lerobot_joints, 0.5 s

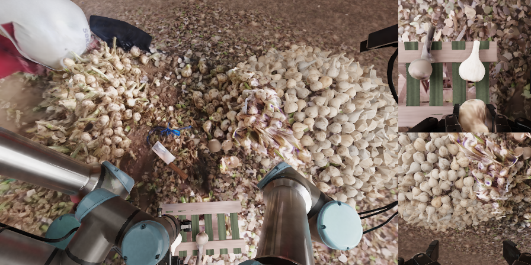R joints 44 -127 110 -95 -70 -42, 376 -413 565, 49 0 -87, 0 100 0, 88. L joints -30 -124 152 -118 -90 -120, 7 100 214, 0 0 -100, 1 100 0, 39. Camera 82 -5 893, 33 0 -94, -5 -100 -2
{"right_j1.pos": 44.3, "right_j2.pos": -126.7, "right_j3.pos": 110.3, "right_j4.pos": -95.2, "right_j5.pos": -69.5, "right_j6.pos": -41.9, "right_grip.pos": 100, "left_j1.pos": -30.2, "left_j2.pos": -123.9, "left_j3.pos": 151.8, "left_j4.pos": -118.3, "left_j5.pos": -90.0, "left_j6.pos": -119.8, "left_grip.pos": 45}

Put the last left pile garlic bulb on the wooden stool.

{"right_j1.pos": 44.3, "right_j2.pos": -126.7, "right_j3.pos": 110.3, "right_j4.pos": -95.2, "right_j5.pos": -69.5, "right_j6.pos": -41.9, "right_grip.pos": 100, "left_j1.pos": -30.6, "left_j2.pos": -119.1, "left_j3.pos": 155.5, "left_j4.pos": -126.6, "left_j5.pos": -90.0, "left_j6.pos": -120.0, "left_grip.pos": 0}
